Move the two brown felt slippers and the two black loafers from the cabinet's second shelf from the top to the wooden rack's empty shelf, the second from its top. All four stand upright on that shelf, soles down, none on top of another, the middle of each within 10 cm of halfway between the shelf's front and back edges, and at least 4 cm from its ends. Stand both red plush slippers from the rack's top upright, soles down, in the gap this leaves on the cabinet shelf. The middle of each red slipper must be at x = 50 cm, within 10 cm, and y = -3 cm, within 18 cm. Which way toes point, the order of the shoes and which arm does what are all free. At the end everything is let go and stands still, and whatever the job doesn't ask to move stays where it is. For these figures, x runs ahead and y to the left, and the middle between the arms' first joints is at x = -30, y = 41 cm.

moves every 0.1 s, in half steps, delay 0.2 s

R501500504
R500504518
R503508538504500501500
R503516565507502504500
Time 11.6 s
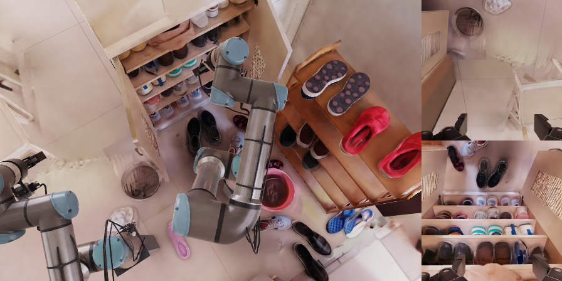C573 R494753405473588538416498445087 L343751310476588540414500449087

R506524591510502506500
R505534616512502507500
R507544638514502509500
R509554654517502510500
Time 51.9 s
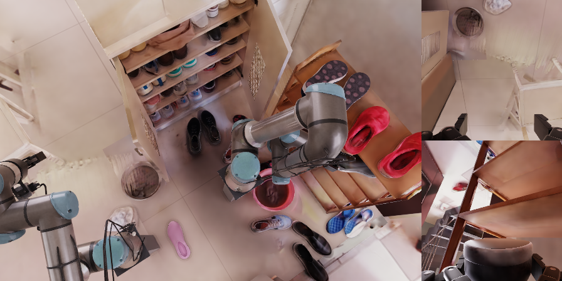C573 R646821328588540473520520596080 L343751310476588540414500449087

R519508502502496500490
R540518503504490501490
R564530503508484500490
R587540502512476499490
R604550495516470498490
R613554489517466496490
R615554480519462495490
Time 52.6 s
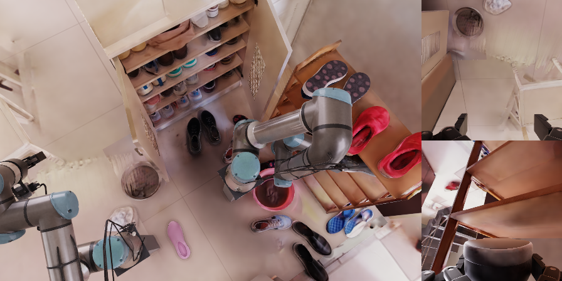C573 R653825329589541480514517598080 L343751310476588540414500449087

R610552471518462491490
R600546463520462489490
R586542457518462488490
R569534454517466486490
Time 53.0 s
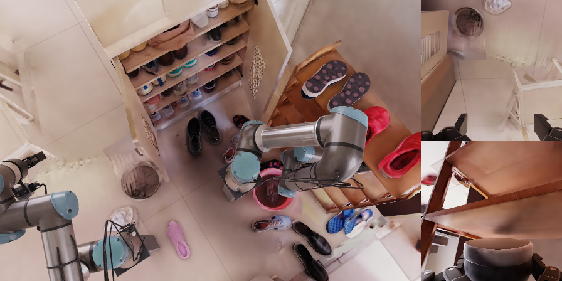C573 R666831327592540497500509600080 L343751310476588540414500449087

R553528454515468486490
R538520460511474487490
R525514467508480490490
R515508478504488493490
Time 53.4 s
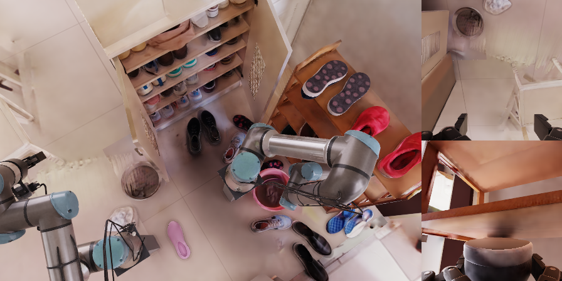C573 R676836322593535513485502599080 L343751310476588540414500449087

R507506488503494497490
R505504495
hold
hold
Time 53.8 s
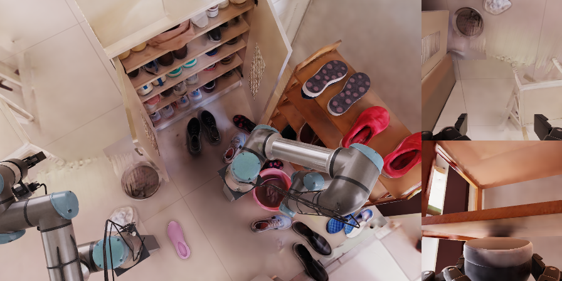C573 R678837319593531520479500598080 L343751310476588540414500449087

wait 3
R500504500
R500506500
R500508502
R502508501
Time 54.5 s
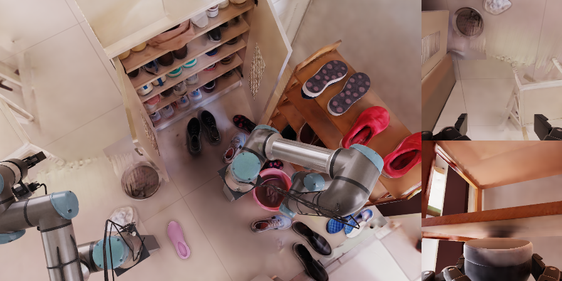C573 R678837318593531520479500598080 L343751310476588540414500449087

R502508501
R502508501
R502508501
R502508501
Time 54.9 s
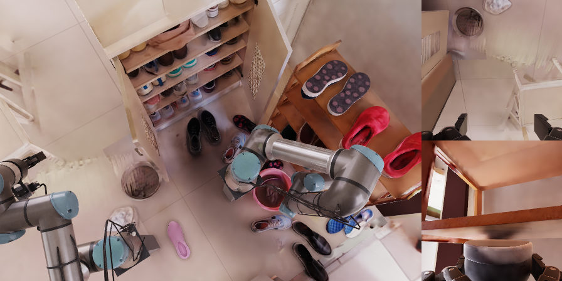C573 R678838318593531520479500598080 L343751310476588540414500449087

R502508501
R502506501
R502506500
R500506500
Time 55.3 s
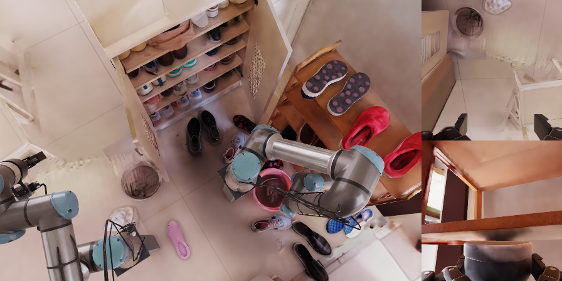C573 R679839318593531520479500598080 L343751310476588540414500449087

R500506500
R500506502
R502506501
R502506501
